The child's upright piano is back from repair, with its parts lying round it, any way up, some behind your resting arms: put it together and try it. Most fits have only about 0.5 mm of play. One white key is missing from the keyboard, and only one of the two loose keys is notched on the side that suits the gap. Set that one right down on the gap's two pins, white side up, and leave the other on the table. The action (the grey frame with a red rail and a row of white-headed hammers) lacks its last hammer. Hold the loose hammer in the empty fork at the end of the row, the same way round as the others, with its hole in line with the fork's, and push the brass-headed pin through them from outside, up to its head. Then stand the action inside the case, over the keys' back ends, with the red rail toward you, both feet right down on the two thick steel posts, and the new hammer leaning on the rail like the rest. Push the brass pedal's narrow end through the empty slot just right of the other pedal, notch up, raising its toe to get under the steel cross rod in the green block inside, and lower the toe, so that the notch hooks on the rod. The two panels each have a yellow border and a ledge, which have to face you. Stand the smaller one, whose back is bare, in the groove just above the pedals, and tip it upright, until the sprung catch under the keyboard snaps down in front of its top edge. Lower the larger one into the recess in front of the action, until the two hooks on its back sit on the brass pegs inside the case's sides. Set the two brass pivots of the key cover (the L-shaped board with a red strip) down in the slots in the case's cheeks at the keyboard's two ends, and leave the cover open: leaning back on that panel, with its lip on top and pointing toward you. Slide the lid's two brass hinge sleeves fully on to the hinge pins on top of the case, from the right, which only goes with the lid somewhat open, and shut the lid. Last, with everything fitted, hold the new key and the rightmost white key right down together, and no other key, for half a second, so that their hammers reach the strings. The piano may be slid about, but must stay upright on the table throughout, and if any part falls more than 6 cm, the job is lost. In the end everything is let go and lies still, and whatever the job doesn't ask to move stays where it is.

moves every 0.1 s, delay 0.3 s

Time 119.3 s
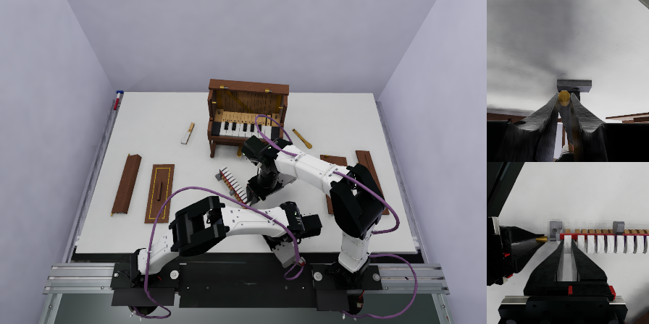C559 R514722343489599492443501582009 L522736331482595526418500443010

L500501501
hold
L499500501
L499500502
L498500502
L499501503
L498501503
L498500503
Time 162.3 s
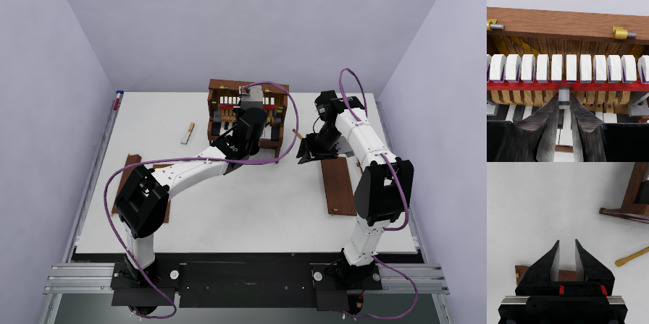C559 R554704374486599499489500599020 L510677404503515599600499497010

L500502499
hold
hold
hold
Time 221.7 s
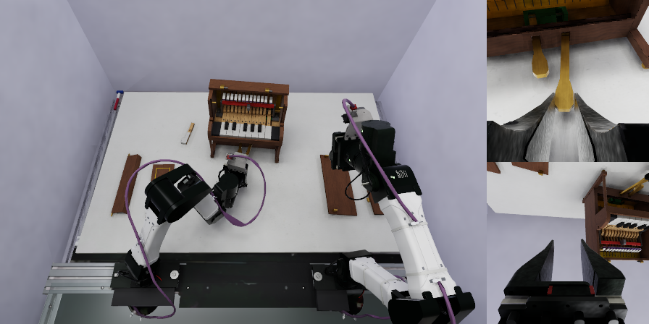C559 R571673363485558580402500482036 L507731387532512594595498468018

L498502500
L498502500
L498502500
L498502500
L498502500
L498501500
L498502500
L498502500
L499501500
L499501500
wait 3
L499501500
L499502500
L500501499
L501501498
L501501499
L501501499
L501501499
L502501499499498501490
L502501499
L503501499
L502501500499497501490
L501501502499496501490
L501501502499496501490
L502501502500496501490
L503501502500496500490
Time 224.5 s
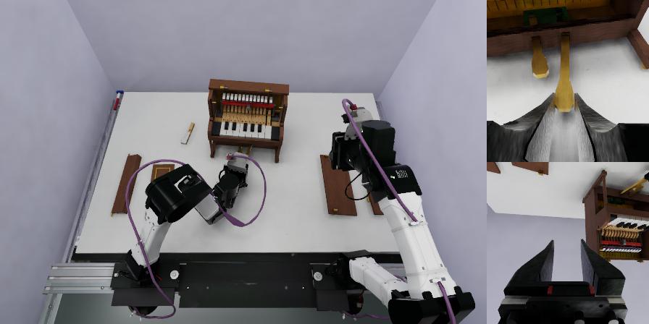C559 R571673363485558580402500482036 L507731387531512594595498469018

L504500502500496500490
L504500502499495500490
L506500502499495500490
L506499503499494500490
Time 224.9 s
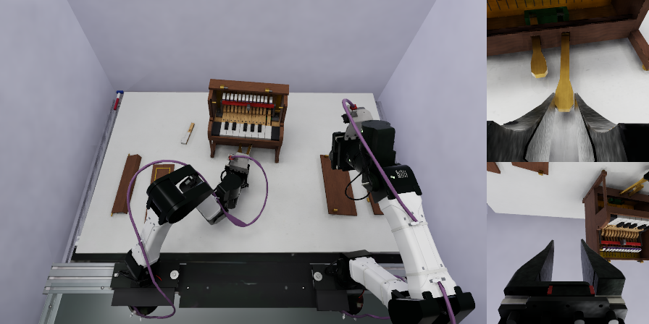C559 R571673363485558580402500482036 L508731387529512595596499471018

L507499503500494500490
L507499504500493500490
L507499505500493499490
L508498505499493499490
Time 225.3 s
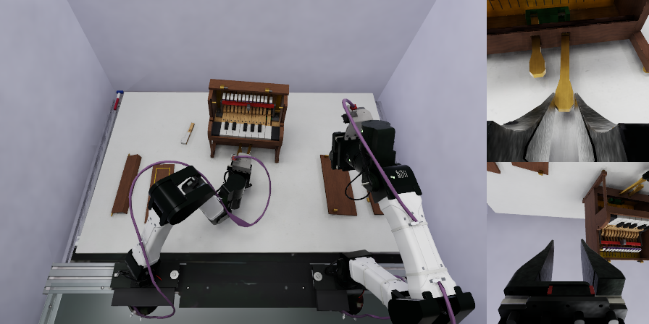C559 R571673363485558580402500482036 L509731387524513596597500475018

L508498505499494499490
L507498506500494499490
L507498506500494498490
L507497506500495498490
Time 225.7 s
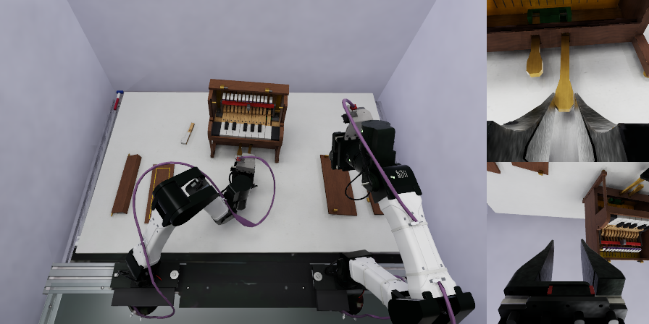C559 R571673363485558580402500482036 L510731387518513598598501482018

L507497504500495498490
L506497502500496499490
L505498501500497499490
L502498501500497499490
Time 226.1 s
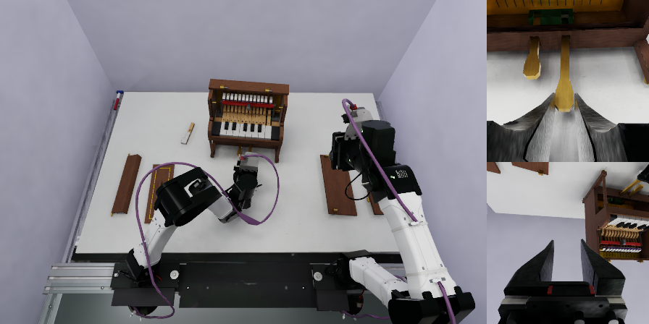C559 R571673363485558580402500482036 L512731388513513598599502487018

L502498500
L501498500
hold
hold
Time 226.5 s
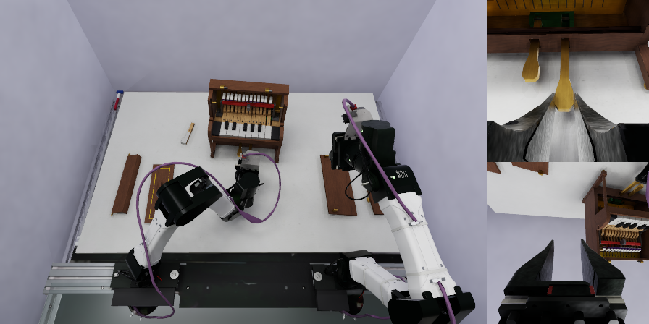C559 R571673363485558580402500482036 L512731389511513599599502489018

hold
hold
hold
hold
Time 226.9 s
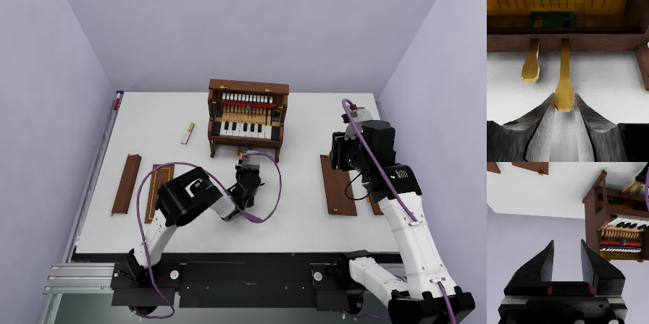C559 R571673363485558580402500482036 L512731389510513599599501490018

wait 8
L499499501
L498499503
L498499503
L499499503
L500499502
L501499502
L501498503
L501498503
L501499503
L501499504
L501498504
L501498504
L501498504
L501498504
L501498505
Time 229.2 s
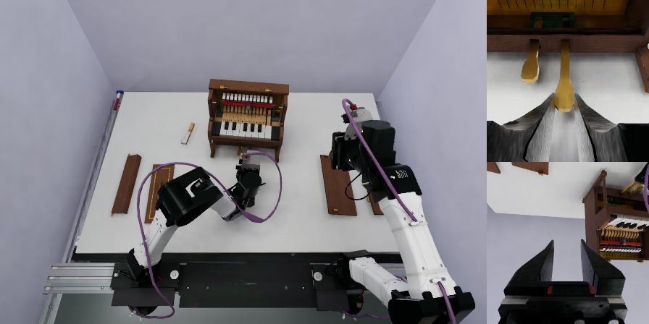C559 R571673363485558580402500482036 L513731389509513599600501491018

L501498505499500499490
L501498505
L501498504
L501498504
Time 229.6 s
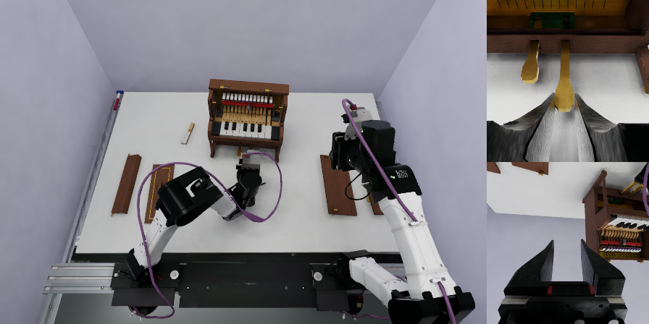C559 R571673363485558580402500482036 L513731390509513599600501491018

L501498505
L501497506
L501497506
L501497507
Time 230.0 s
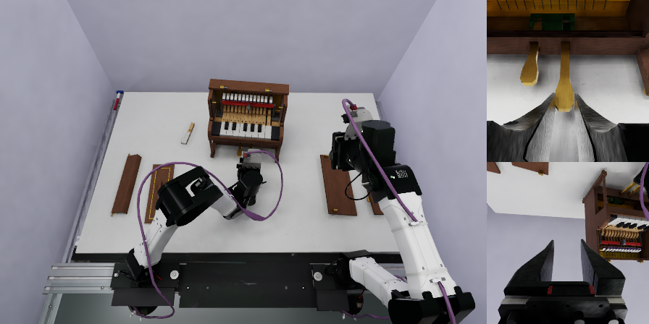C559 R571673363485558580402500482036 L513731390508514599600502491018

L501497507
L501497506
L501497505
L501497504
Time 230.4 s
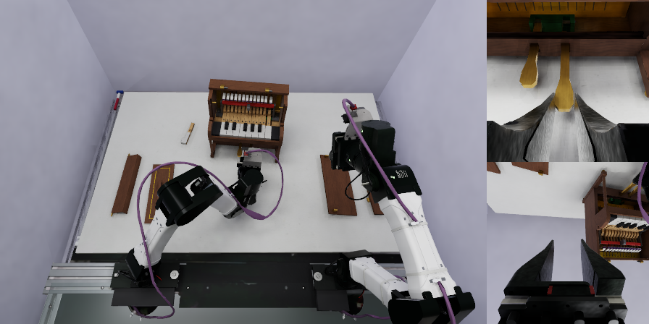C559 R571673363485558580402500482036 L513731391508514599600502492018

L501497504
L501497504
L501497503
L501497502
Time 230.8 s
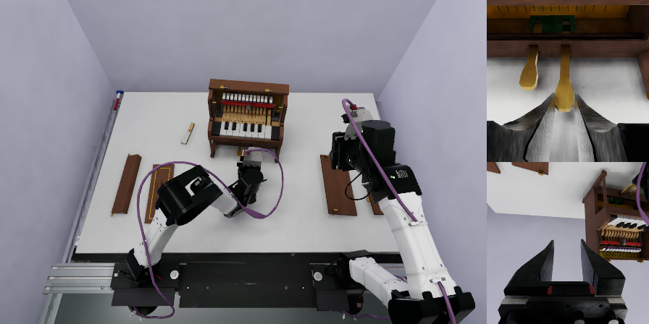C559 R571673363485558580402500482036 L513731392508515599600502491018

L502497501
L502497500
L501497500
L501497500
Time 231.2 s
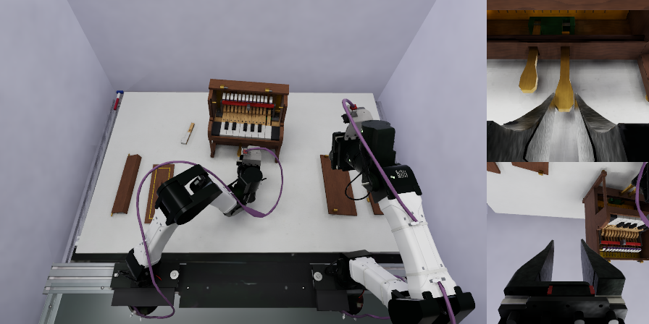C559 R571673363485558580402500482036 L513731393509515599600501491018

L501498500
L501498500
L501498500
L501498500
L501498500
L501498500
L501498500
L501498500
L501498500
L501498500
L501498500
L501498500
L501498500
L501498500
L501498500
L501498500
L501498501
L501498501
L501498501499500500490
L501497502
L501498503498500500490
L501497504497501500490
L501498504496501500490
L501498504496501501490
L501498503495501501490
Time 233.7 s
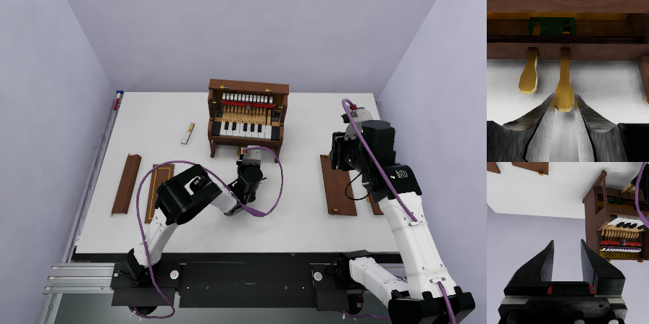C559 R571673363485558580402500482036 L513731393508515598600500491018

L500498502495502502490
L500498502495502502490
L500498501494502502490
L500498501494502502490
